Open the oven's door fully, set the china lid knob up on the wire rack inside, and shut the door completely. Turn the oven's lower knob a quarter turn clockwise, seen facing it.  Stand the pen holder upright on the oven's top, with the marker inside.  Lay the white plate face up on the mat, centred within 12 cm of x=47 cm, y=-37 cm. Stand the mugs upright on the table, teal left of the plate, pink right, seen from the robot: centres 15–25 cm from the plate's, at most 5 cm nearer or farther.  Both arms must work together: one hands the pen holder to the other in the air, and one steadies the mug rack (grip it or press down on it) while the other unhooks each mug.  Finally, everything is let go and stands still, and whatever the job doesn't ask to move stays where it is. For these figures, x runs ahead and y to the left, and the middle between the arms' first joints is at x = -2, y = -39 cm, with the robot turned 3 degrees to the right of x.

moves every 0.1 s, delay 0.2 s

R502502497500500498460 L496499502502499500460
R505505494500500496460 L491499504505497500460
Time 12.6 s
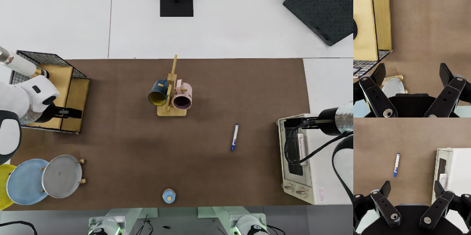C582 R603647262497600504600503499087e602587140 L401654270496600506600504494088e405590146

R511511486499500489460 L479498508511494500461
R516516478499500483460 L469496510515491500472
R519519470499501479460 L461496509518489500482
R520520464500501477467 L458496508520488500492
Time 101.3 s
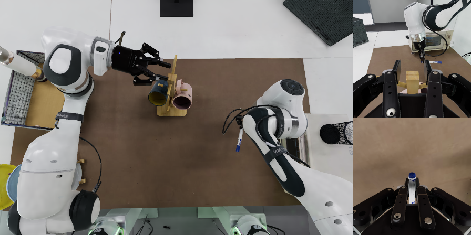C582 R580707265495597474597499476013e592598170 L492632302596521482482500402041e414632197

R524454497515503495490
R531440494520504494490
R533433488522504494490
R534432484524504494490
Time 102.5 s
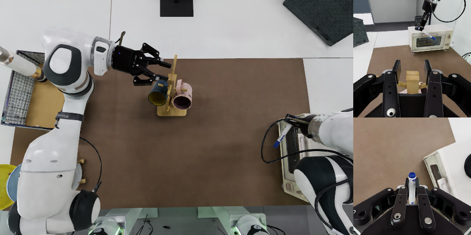C582 R612655267520594528591493460013e607587129 L493632302596521482482500402041e414632197

R530439489524502491490
R530441489523502491490
R530442489523502491490
R531448489521502492490
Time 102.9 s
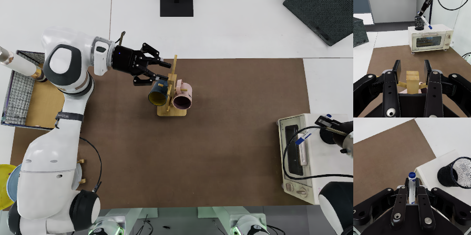C582 R624634266530583548589494454013e610588116 L493632302596521482482500402041e414632197

R533454490519502492490
R534465490516501493490
R534474492514500493490
R525485493510499495490
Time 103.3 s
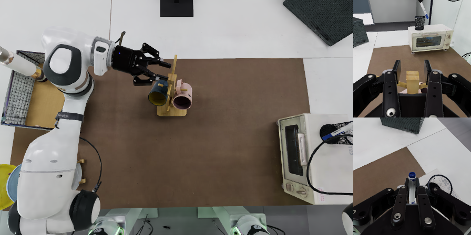C582 R637618264538569561586497449013e610589107 L493632302596521482482500402041e414632197

R527493494509499496490
R530496494508498496490
R525498495507498497490
R528499494506498496490
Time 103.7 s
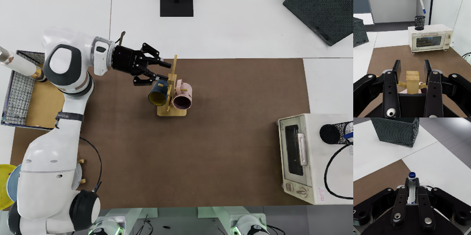C582 R648613263542562566585499447013e609590104 L493632302596521482482500402041e414632197

R530499493506497496490
R523499494505497496490
R516508495503496496490
R507515497502496496490
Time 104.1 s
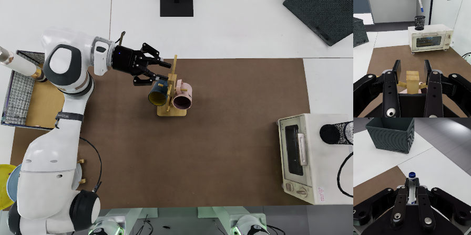C582 R660612262545558568583501445013e609591103 L493632302596521482482500402041e414632197

R500525498502496496490
R496531499501496497490
R494539500501496498490
R493543500501497499490
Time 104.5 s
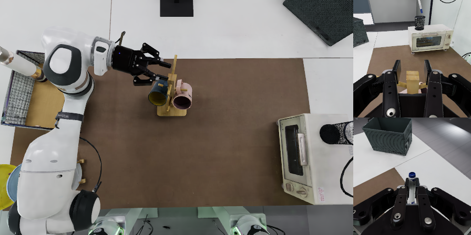C582 R664617261545556569584500445013e609590103 L493632302596521482482500402041e414632197

R493545500502497499490
R492542500502497499490
R492535500502497499490
R491529500501497499490
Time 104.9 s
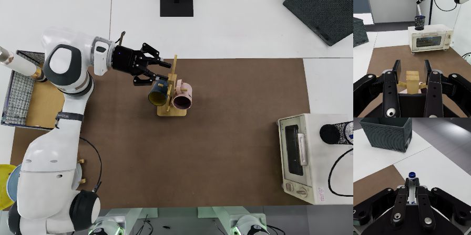C582 R664629261545556570584500446013e607590105 L493632302596521482482500402041e414632197

R490524500
R490520501
R490517501
R490515500
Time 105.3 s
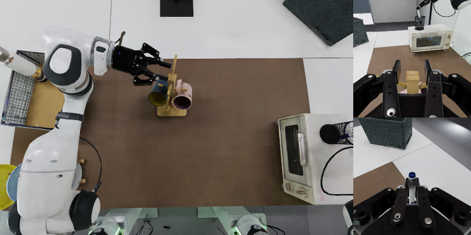C582 R664637261545556570584499446013e606589107 L492632302596521482482500402041e414632197

R490513500
R490512500
R490512500
R490513500
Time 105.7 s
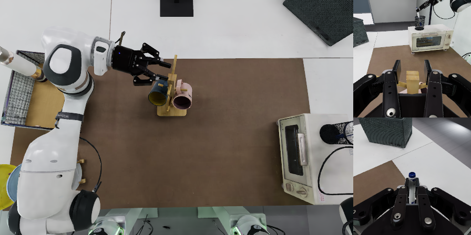C582 R664640261545556569584499446013e605589109 L492632302596521482482500402041e414632197

R490510500
R490508500
R490505500
R490503500502497500521
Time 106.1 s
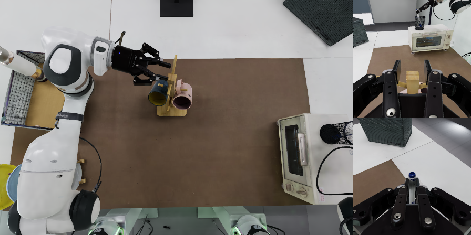C582 R664643261545556569584499446013e604588110 L492632302596521482482500402041e414632197

R490503500501497500521
R490503500501497499521
R492504499501498499513
R495503498
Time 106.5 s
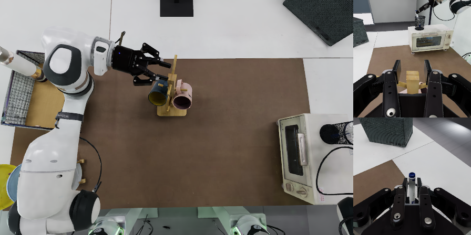C582 R663643262545555570585500447031e604588110 L492632302596521482482500402041e414632197

R498501498
hold
hold
hold
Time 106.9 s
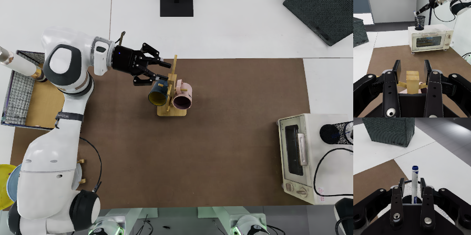C582 R662644261544555571585499448034e602588110 L492632302596521482482500402041e414632197

hold
hold
hold
hold
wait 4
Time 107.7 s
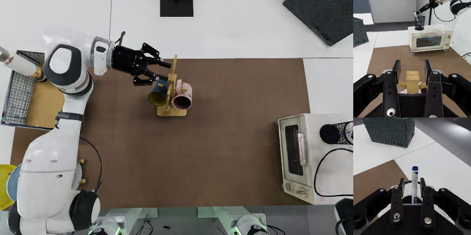C582 R662643261544554572585500448034e602588110 L492632302596521482482500402041e414632197

hold
R498497498
R496493495
R492482488
R487473481
R478471478
R470473476498498502500
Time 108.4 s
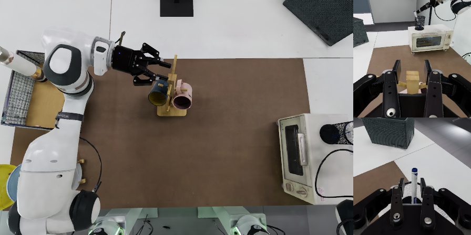C582 R661639260545553572585500447034e602589106 L492632302596521482482500402041e414632197

R461489484497496502505
R454503492496495502505
R450514500495494502500
R463516502495496502500
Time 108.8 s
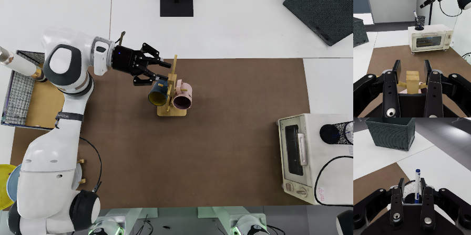C582 R652631255544553573585500448040e602592097 L492632302596521482482500402041e414632197

R464516504496496503500
R462515505496497503500
R456516506496496504500
R464513505497497503500
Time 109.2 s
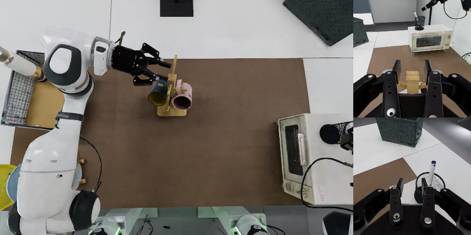C582 R640635256541555573588498452040e601593095 L492632302596521482482500402041e414632197

R463514505497497503500
R461515506497497503500
R455517507496497504500
R464515507496498504500
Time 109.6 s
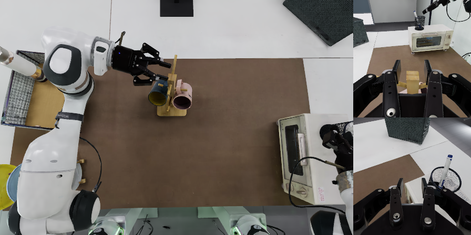C582 R629638258538556574590498456040e601593096 L492632302596521482482500402041e414632197

R463515508496497504500
R461516509496497503500
R456518510496497503500
R464516509496498503500
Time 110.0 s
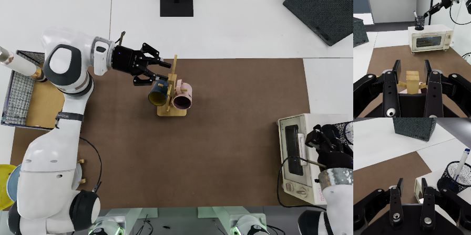C582 R618641259534558574591499459040e600593097 L492632302596521482482500402041e414632197

R463516509496497503500
R461516510496497504500
R455516512496497504500
R463513511496498503500
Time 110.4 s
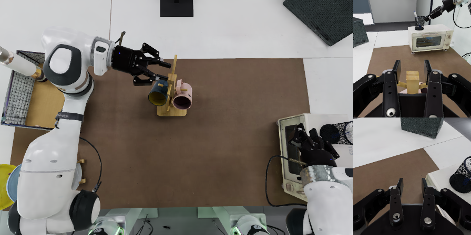C582 R606645261531559575593499462040e599592099 L492632302596521482482500402041e414632197

R462513512496498503500
R460513514496497503500
R455514515495497503500
R463512513496498503500
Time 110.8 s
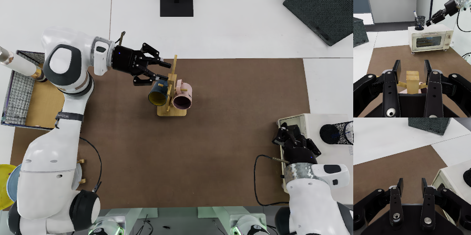C582 R595648262528560575594499466040e599591102 L492632302596521482482500402041e414632197

R462512514496498503500
R459513514496497503500
R454515515495497503500
R462513513495498503500
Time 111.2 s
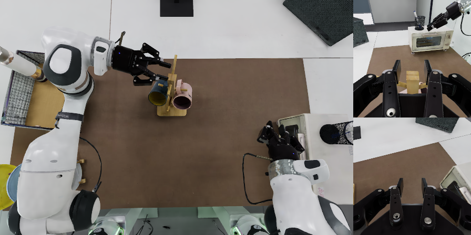C582 R584651264525562575595500469040e598589106 L492632302596521482482500402041e414632197

R461513514495498503500
R458513514495498503500
R453515515495497503500
R461513513496498502500
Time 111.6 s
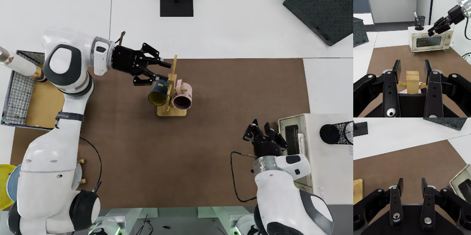C582 R573654266521563574596500472040e597588111 L492632302596521482482500402041e414632197

R460514513496498502500
R458514514496498502500
R453515515496497502500
R462512514496498502500
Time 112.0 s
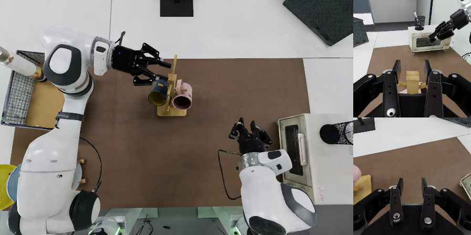C582 R561658268518565574597501476040e595587117 L492632302596521482482500402041e414632197

R461513514496497502500
R459513515496497501500
R454515516496497501500
R462513514497498501500
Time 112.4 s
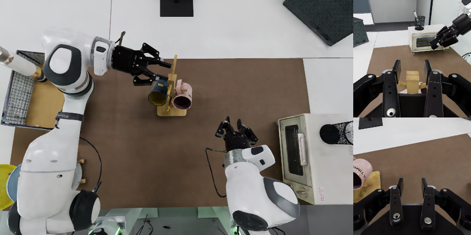C582 R550661269514567573598502479040e594587123 L492632302596521482482500402041e414632197

R460513515497497501500
R458514516497497501500
R453515516496497501500
R461513514496498501500
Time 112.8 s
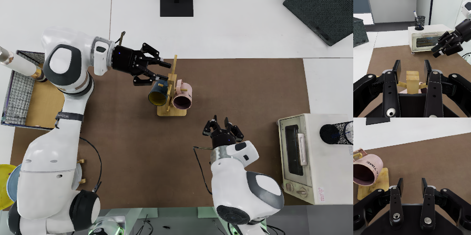C582 R539664271511568573598502483040e592587131 L492632302596521482482500402041e414632197

R461514517497498501500
R463514519497498501500
R464514519
R466514518
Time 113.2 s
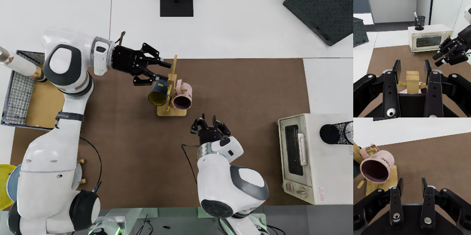C582 R528666273508569572599503486040e591587138 L492632302596521482482500402041e414632197

R471512516
R475511515
R479510514
R483509513
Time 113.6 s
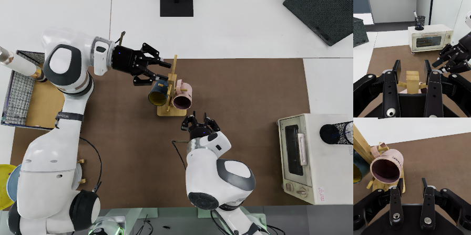C582 R521669276507570571599503487040e589589146 L492632302596521482482500402041e414632197

R485508512
R486508511
R486508510
R486508510
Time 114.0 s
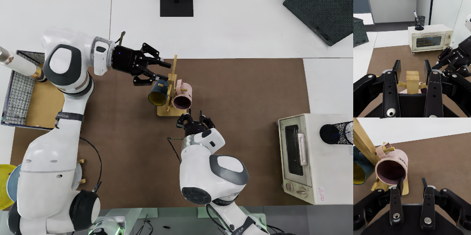C582 R517670279507570571599503486040e588590150 L492632302596521482482500402041e414632197

R488507508
R490506507
R493506506
R494505505
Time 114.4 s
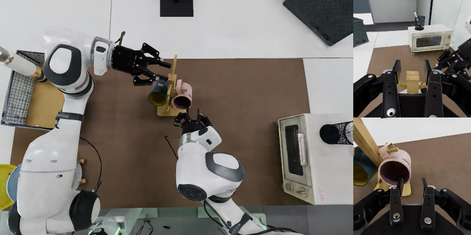C582 R515671280507570571599504486040e588591152 L492632302596521482482500402041e414632197

R495505504
R495505504
R495505503
R496504503
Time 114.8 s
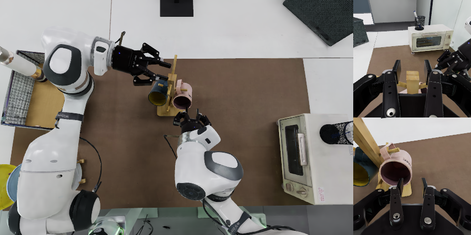C582 R514671280508570571599503486040e588591154 L492632302596521482482500402041e414632197

R498502502
hold
hold
R502498500
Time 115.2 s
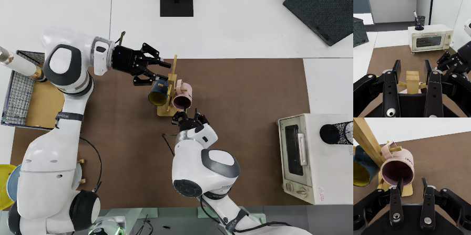C582 R513673281508571570599503486040e587592155 L492632302596521482482500402041e414632197

R502499499
R502499499
R502499499
R502499499
R501499499
R501499498
R501499498
R501501500 L501504500
R502502502 L502508500
R502507507 L506519499
R502512511 L509528498
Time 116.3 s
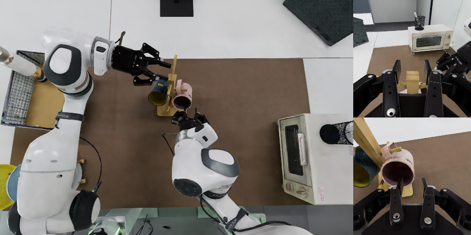C582 R513673281508571570599503486040e587592156 L492632302596521482482500402041e414633197

R501518516 L510531498
R499523520 L510529498
R496524523 L508522499
R494524524 L506515500
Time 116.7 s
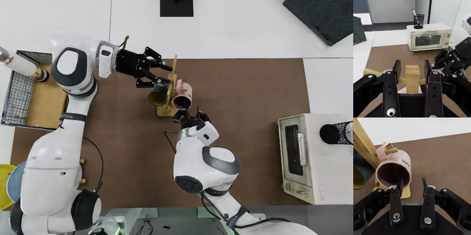C582 R516675284510570570599501486040e587593158 L494639302596520480480498402041e415633197

R493520522500499503500 L504510500502498501500
R492516519500499503500 L503507500502498502500
R491511514500499503500 L503505500502498502500
R491508511501499504500 L503505500502498502500
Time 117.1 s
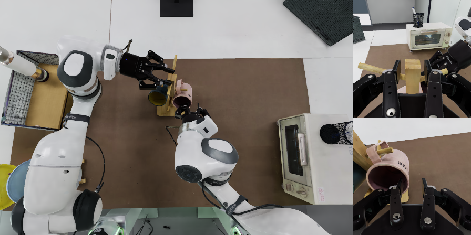C582 R517681289510571570599500486040e586595163 L495641302596519480480498402041e416633197

R491505508501499503500 L503504500502498502460
R492504506501499503500 L503504500502497502460
R493503505500499503500 L502504499501498501463
R493503505500500503500 L501503498500498501473
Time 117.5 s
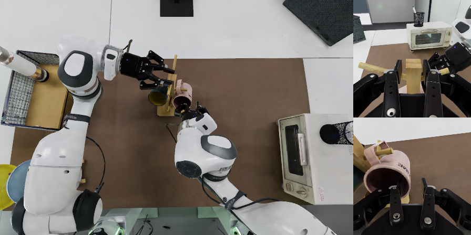C582 R516682290510571570599500486040e586596165 L496642302596520481480500402027e416632197

R493503505500500503500 L499503499499499500475
R494504504 L499503500499499500475
R496503503 L498503501499499500475
R498502502 L499503501
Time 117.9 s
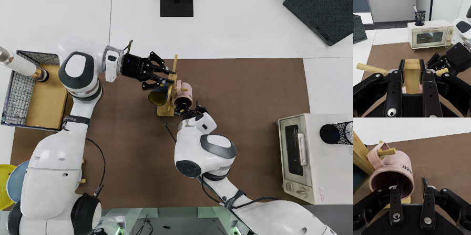C582 R515682291508571570599502486040e586597166 L496642301596521482482501402025e416630195

L500503501
L500503501
L499503501
R501499499500500500460 L499503501
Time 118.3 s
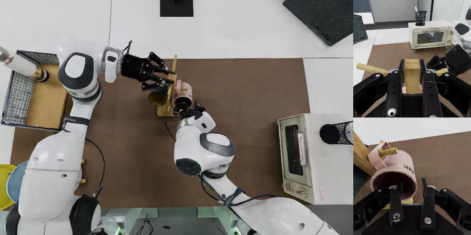C582 R514683292508571570599503486040e586597167 L496642301596521483482500402025e416629195

R501499499500500500460 L499503501
R501499499500500500462 L500503501
R501499499500500500472 L500503501
R500499499500499500482 L500503500
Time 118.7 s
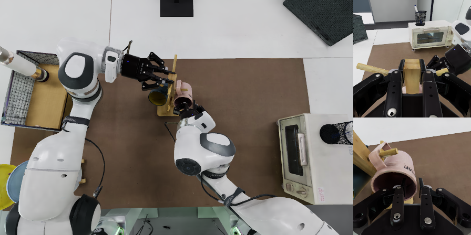C582 R515683292508571570599503486017e586597167 L496642301596521483482500402025e416629195

R497499497500499500489 L501503500
R497499497500499500489 L501502500
R497499497500499500489 L501502500
R497499497 L501502500
R497499497 L501502500
R498499497 L501502500
R498499497 L501502500
R498498497 L501503500
R499497497 L501504500
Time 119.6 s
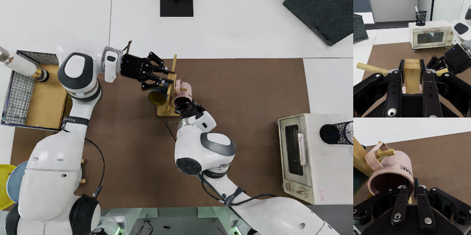C582 R515683292508571570599503486010e586597167 L496642302596521483483500402025e416629195

R501495496 L501504500
R504492495 L501504500
R510490495 L501504500
R516487494 L501504500
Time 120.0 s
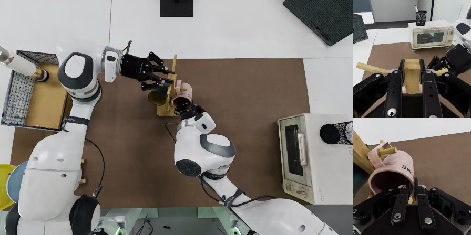C582 R514683291507571570599503487010e586597166 L496642302596521483483500402025e416629195

R525486494 L501504500
R532486493 L501504500
R535490494 L501504500
R535493494498502499490 L501504500
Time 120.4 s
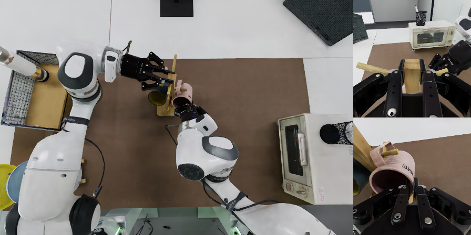C582 R515679290505570571599504489009e587595163 L496642302596521483483500402025e416629195

R532495494498502499490 L501504500
R530496495498503499490 L501504500
R528497496498503499490 L501504500
R526497496498503499490 L501504500
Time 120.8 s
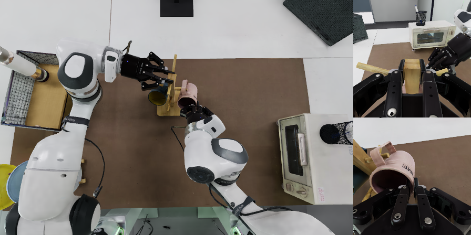C582 R521677289505570571599504489009e589593159 L496642302596521483483500402025e416629195

R523498497498502499490 L501504500
R523498498498502498490 L501504500
R524497498498502498490 L501504500
R523498499498503499490 L501504500
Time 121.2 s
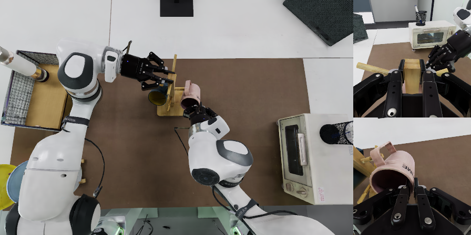C582 R523676288505570571599504489009e590592157 L496642302596521483483500402025e416629195

R521498499498503499490 L501504500
R518499499498503499490 L501504500
R517500499498502499490 L501504500
R516501500498502499490 L501504500
